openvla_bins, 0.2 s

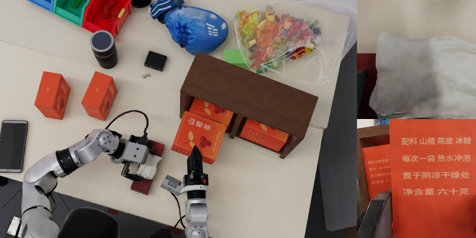R 40 87 1291, -5 -95 30, 13 -30 -94, 49. L -85 129 1369, 70 44 57, -34 90 -28, 81. Camera 1392, 0 -29 -96

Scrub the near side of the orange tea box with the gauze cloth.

128 126 129 127 144 130 21 128 128 128 128 128 128 255
